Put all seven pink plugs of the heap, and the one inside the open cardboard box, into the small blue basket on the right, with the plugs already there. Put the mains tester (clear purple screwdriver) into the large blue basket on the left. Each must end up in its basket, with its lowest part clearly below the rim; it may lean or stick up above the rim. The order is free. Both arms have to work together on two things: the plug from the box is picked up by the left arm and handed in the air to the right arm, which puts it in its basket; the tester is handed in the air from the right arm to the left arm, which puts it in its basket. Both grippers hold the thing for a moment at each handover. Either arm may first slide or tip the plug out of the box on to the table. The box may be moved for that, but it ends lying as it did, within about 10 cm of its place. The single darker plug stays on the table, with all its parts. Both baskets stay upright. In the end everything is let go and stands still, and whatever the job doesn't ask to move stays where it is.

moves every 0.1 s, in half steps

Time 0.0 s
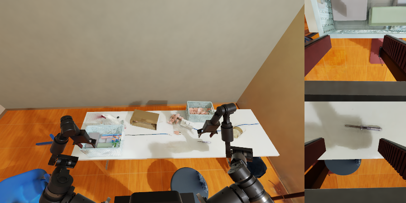C548 R607764387501600502600499501087e634733341 L381750359499600501600501503087e349723326

Re502500499
R499504498498494501500e502502496 L505498504
R502510499498486504500e505504494 L505498504
R504514499496482505500e510506490 L504498502
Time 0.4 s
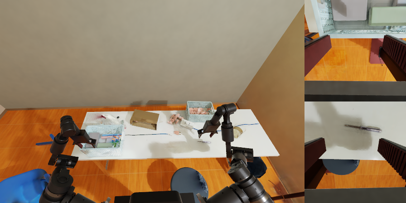C548 R608765387500600501600500508086e635733340 L381750359499600501600501504087e349723326

R506518498496478508500e512506489
R509520498496474508500e515506487
R512524499497470510500e518506484
R513526498497466510500e521506482
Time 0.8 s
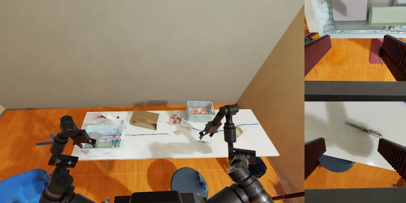C548 R610770387495600498596506529086e638734338 L381750359499600501600501503087e349723326

R515528497497464512500e523506481
R516528498498462514500e523506478
R517528500501462514500e527506475
R520528500502462516500e528506474
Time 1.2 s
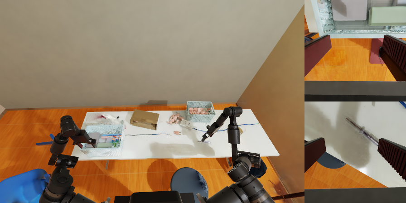C548 R614775388486599495582514556086e644735333 L381750359499600501600501503087e349723326

R522528499503460518500e528504474
R523526501505462516500e527504473
R524526499507462517500e527502473
R526524501510462517500e529502471
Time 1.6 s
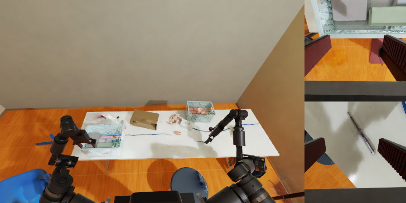C548 R619781388477597494559519579086e649735328 L381750359499600501600501503087e349723326

R527522503512464516500e529500471
R526518505513466515500e525500474
R528516504513468515500e524498475
R528514504513472515500e524498475
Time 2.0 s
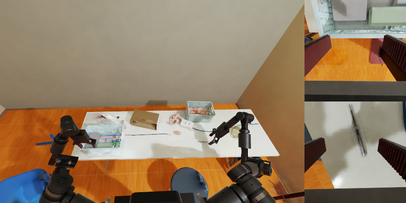C548 R625784389468595496534515593086e655735323 L381750359499600501600501503087e349723326

R526512505514474512500e522498476
R526508505516476511500e519498479
R524506505514478509500e517498480
R521506505513482508500e515498484
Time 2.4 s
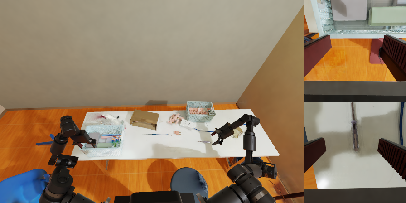C548 R630786391462592500515506599086e659734319 L381750359499600501600501503087e349723326

R518504504512484506500e514498485
R515504504509488506500e510498487
R511502502508492504500e506500491
R506500501504496502500e502502493
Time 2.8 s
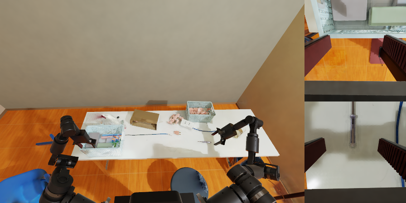C548 R633787392459591503507501600086e661733317 L381750359499600501600501503087e349723326

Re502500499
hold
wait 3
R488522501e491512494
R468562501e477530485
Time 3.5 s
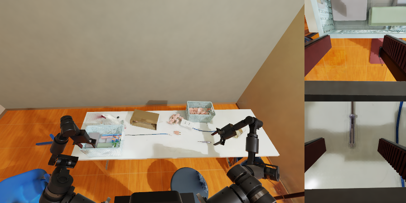C548 R632790392459591503507500600086e660734316 L381750359499600501600501503087e349723326

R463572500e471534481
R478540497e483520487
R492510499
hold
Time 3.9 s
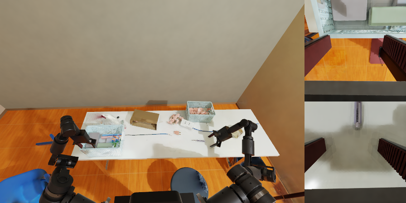C548 R628797392459591503507500600086e657738314 L381750359499600501600501503087e349723326

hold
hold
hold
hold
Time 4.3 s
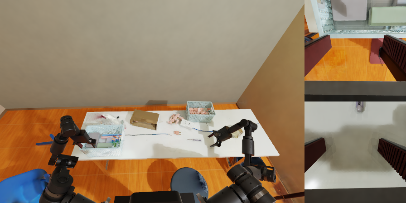C548 R628797392459591503507500600086e656738315 L381750359499600501600501503087e349723326

hold
hold
R460504510500502500500e480512507
R381504528500506500500e442528526
R358498533e429530532
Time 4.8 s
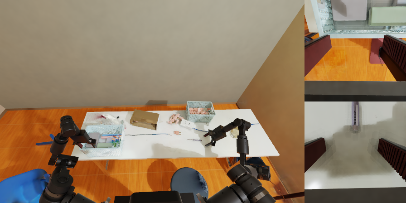C548 R615798395459591504510501599086e651741317 L381750359499600501600501503087e349723326

R417494519e458516521
R478496507
hold
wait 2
R502500499500500500460
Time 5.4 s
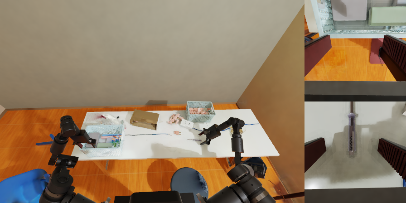C548 R608797397459591504510500600082e647742319 L381750359499600501600501503087e349723326

R502500499500500500460
R500500500500500500460
R500500500500500500460
R500500500500500500461
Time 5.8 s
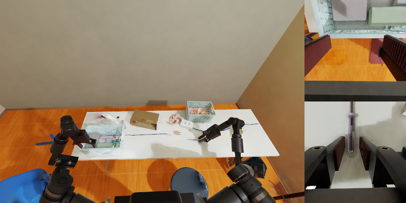C548 R608797397459591504510500600018e647742319 L381750359499600501600501503087e349723326

R500500500500500500474
R500500500500500500490
R500500500500500500489
R484496502500500503489e494502505
R438480506499498506490e475502521
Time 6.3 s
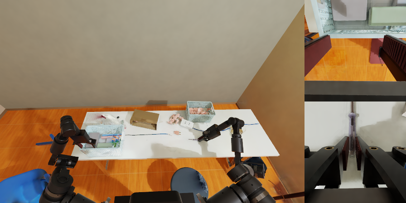C548 R605796397458591504510500599011e645742321 L381750359499600501600501503087e349723326

R380456512497494510490e450502544
R330432512497488512490e428496563
R298408505498484514490e409488575
R284386493500482513490e395478580
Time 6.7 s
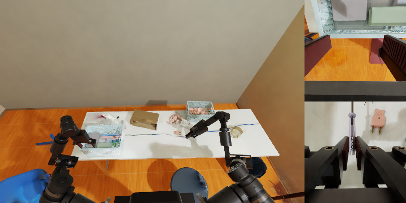C548 R571782398450587498503504600011e631741333 L381750359499600501600501503087e349723326

R285370478502480509490e389464582
R302366465504478505490e390454576
R330374454507480502490e397448566
R362388455508482501490e412448553
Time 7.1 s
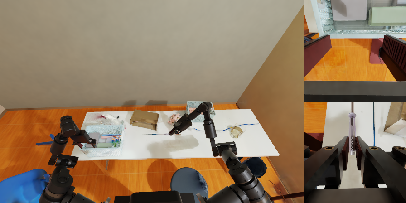C548 R533757391448585493491503600011e611733346 L381750359499600501600501503087e349723326

R400414459509486498490e433454537
R443446473506492498490e459470523
R477478489e483486510
R496496498
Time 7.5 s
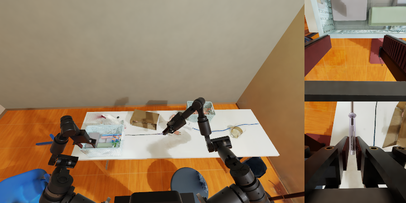C548 R523747387449586494486499599011e603727351 L381750359499600501600501503087e349723326

hold
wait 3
L507502502500502500500e503500500
L528504511501510494500e509502506
L558506524502522489500e520504513
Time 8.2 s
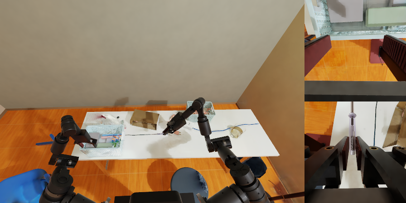C548 R523747387449586494486499599011e603727351 L385750360501600502600499498087e350723327

L585508534504530485500e531506519
L610508541507538482500e539506523
L632506547509544478500e547506527
L650502548512550476500e554504530
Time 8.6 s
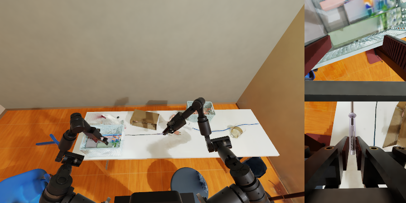C548 R523747387449586494486499599011e603727351 L409752369516599505594486467087e358724332

L664496548514554475500e561502532
L674490543517556475500e565498534
L679482540521556477500e569496533
L678476533523556478500e570494531
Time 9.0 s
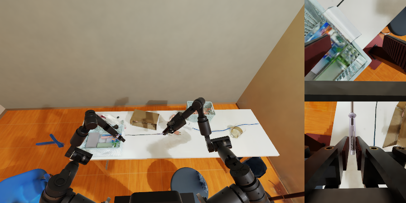C548 R523747387449586494486499599011e603727351 L444749378536593507568479430087e371724338

L676472527526554478500e569492526
L669470520527552480500e567492523
L656470512526548481500e564490520
L639470507525542484500e557490517
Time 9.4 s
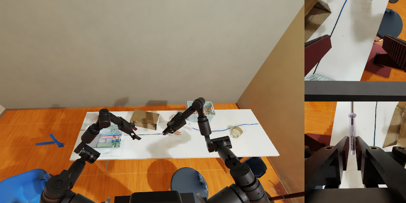C548 R523747387449586494486499599011e603727351 L477744382551585508534488407087e384722343

L620472504523534488500e550488513
L597474500520528490500e541488512
L573480498514522492500e530492507
L543490498508512494500e518496504
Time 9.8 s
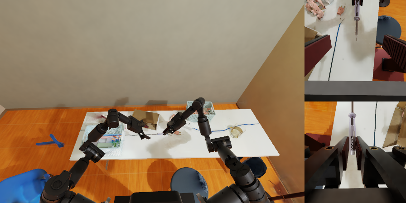C548 R523747387449586494486499599011e603727351 L495739382559580508516499401087e392720345

L516496498e507500500
hold
hold
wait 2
L518518504e510504497
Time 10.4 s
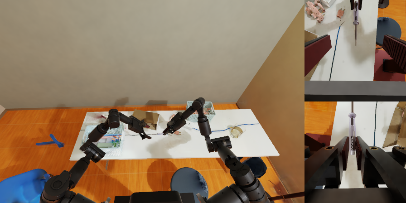C548 R523747387449586494486499599011e603727351 L497739383560580509515500401087e393721345

L552548509e530514490
L558558507500502500500e534516489
L532534499e521508495
L509510498
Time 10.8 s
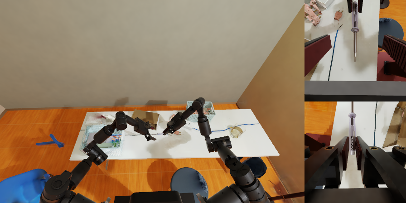C548 R523747387449586494486499599011e603727351 L505746383560580508514500401087e397723343

hold
hold
hold
L498500501500500500460
L498500501500500500460
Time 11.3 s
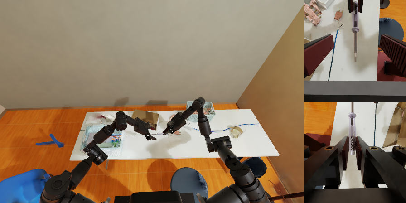C548 R523747387449586494486499599011e603727351 L505746383560580508514500401070e397723343

L500500500500500500460
L500500500500500500460
L500500500500500500460
L500500500500500500473
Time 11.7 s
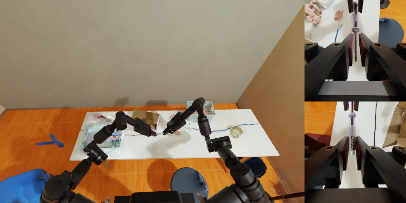C548 R523747387449586493486499599011e603727351 L505746384560580509514500401007e397723343

L500500500500500500491
hold
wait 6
R500500500500500500540
R500500500500500500540
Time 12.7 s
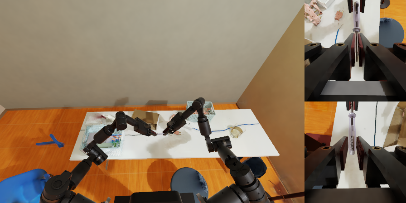C548 R523747386449586493486499599025e603727351 L505746384560580509514500401005e397723343

R500500500500500500540
R500500500500500500540
R500500500500500500532
R500500500500500500521
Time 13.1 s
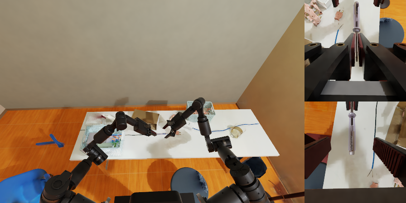C548 R523747386449586493486499599076e603727351 L505746384560580509514500401005e397723343

R500500500500500500508
hold
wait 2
L485502506498500501496e494500502
L438506521497498502496e470504497
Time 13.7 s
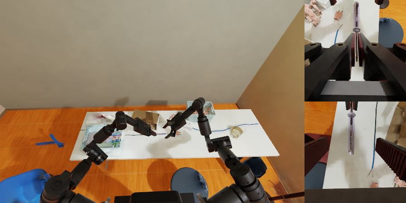C548 R523747386449586493486499599080e603727351 L503746384560580508513500401005e395723343

L377510539492498503496e440512490
L319512544490498503496e413518483
L280510538489496498496e391520471
L256504523490498497496e380518459
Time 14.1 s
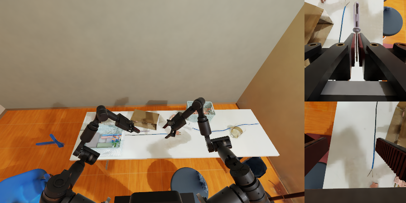C548 R523747386449586493486499599080e603727351 L466748391559581503512494401005e378726339

L248494502495500496496e380510455
L257482483498502494496e385502448
L280476468501504494496e396496447
L315472462505504496496e413492453
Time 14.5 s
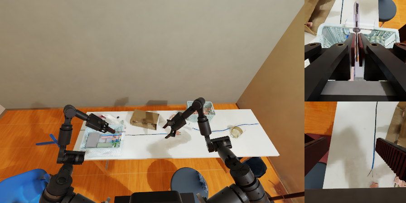C548 R523747386449586493486499599080e603727351 L419745387562578500508494400005e357727329

L361474463506502495496e435492459
L417482475505502496496e461494474
L467494489e483496490
L493500498
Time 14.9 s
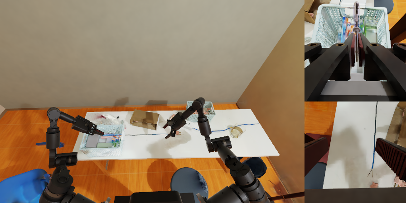C548 R523747386449586493486499599080e603727351 L404743382563578501506496400005e349726324

hold
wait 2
L501524502e503512490
L504578505503504498496e509540466
L502622499506504498496e516562444
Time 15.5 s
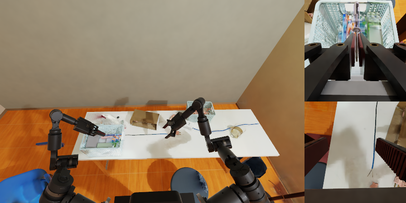C548 R523747386449586493486499599080e603727351 L404748383563577502504499400005e350729322

L497610492e515554447
L498554491e507524472
L500512497
hold
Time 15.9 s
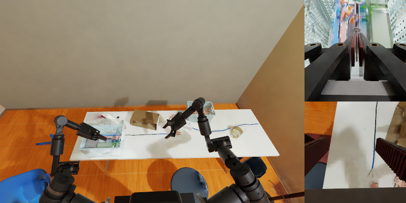C548 R523747386449586493486499599080e603727351 L404763382564577502504499400005e351736315

hold
hold
L500500500500502500540
L500500500500502500540
L500500500500500500540
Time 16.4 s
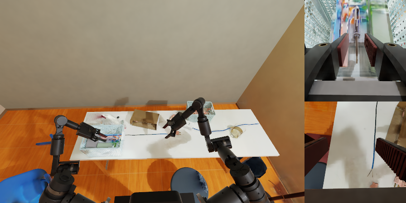C548 R523747386449586493486499599080e603727351 L404762382564577502504499400036e351736315

L500502500500500500527
L500500500500500500513
L500500500500500500507
hold
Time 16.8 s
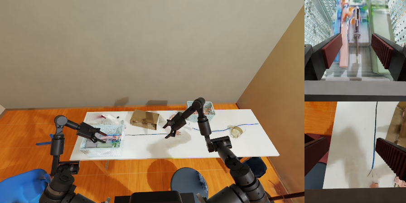C548 R523747386449586493486499599080e603727351 L404762382564577502504499400054e351736315

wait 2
L503498500e501500502
L512496503500500503500e503496508
L525494507499500508500e509492518
L536490508497498512500e514486529
L546484511497498517500e517482537
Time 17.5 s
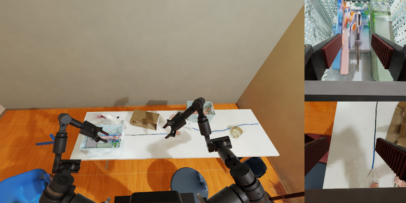C548 R523747386449586493486499599080e603727351 L409761383559581501506497400054e353734319

L554480512497496520500e522474546
L561476515499494523500e525470551
L566474516503494525500e530464555
L568470515506492528500e533460558
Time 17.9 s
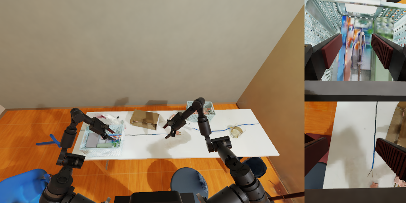C548 R523747386449586493486499599080e603727351 L422757386544590503513497401054e359728329

L570468513509490528500e536454558
L568466512513488528500e539450556
L566466511516486525500e539446553
L563464511521484525500e541442552
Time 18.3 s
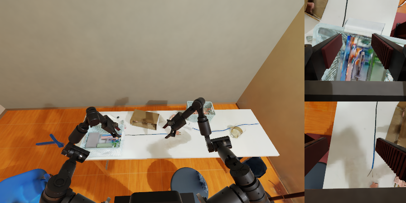C548 R523747386449586493486499599080e603727351 L434751388527595513523506403054e365719339

L557466510522482523500e543438548
L553466508525484521500e543436545
L548466507527484520500e543436541
L542468506529484516500e543438535
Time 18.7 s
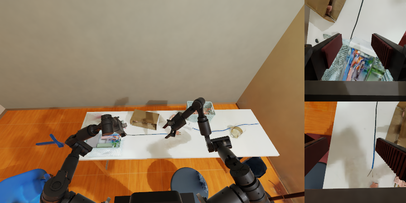C548 R523747386449586493486499599080e603727351 L445744390507594534536529412054e375705349

L536470508528484511500e539440529
L529472506527486510500e535444524
L525474507526488508500e533446521
L519476506524490505500e528452514
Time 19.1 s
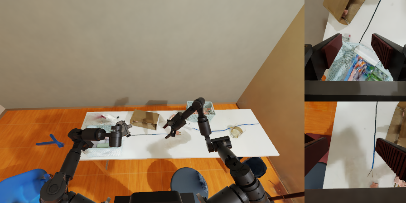C548 R523747386449586493486499599080e603727351 L451739392497586551544547424054e382694354

L514480505521492505500e523460511
L509486506517494503500e519468509
L506490505511496502500e514478505
L504494502507498502500e510486503
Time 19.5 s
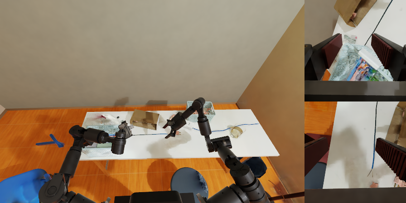C548 R523747386449586493486499599080e603727351 L453736393493580560546555431054e385689355

L503496500e504494502
hold
hold
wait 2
L500502503500498497500e500502500
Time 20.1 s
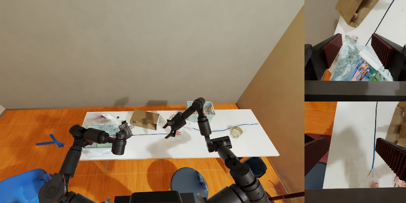C548 R523747386449586493486499599080e603727351 L453736393493579561547556432054e386688356

L502512506500492497500e503506500
L501524512502486496500e510508500
L503534518502482496500e514512499
L504546522502476493500e519518499
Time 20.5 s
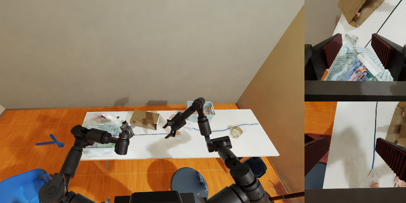C548 R523747386449586493486499599080e603727351 L453740396489578561556556439054e388689356

L503556528506470491500e523522498
L503564530508468491500e528526497
L501570534511466492500e531528495
L499574536516464491500e534532492
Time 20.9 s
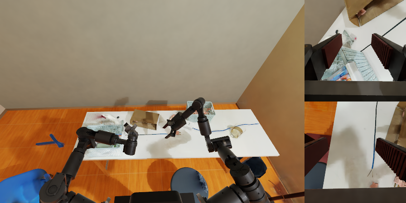C548 R523747386449586493486499599080e603727351 L454753403480575563574554460054e394695355

L497578537520464490500e536536491
L496578538522466489500e536538488
L494576539526468488500e538538487
L494574539530470487500e538540484
